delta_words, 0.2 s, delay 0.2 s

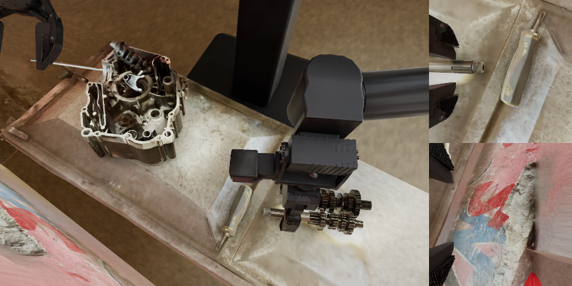R -377 415 404, -12 60 -79, -99 -1 14, 82. L 152 615 202, 2 100 1, 12 -1 99, 35. Camera 653, 0 86 51, 100 0 0

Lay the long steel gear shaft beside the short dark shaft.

L right 25 up 52 near 2 tipnear 1 tipleft 1 open 8
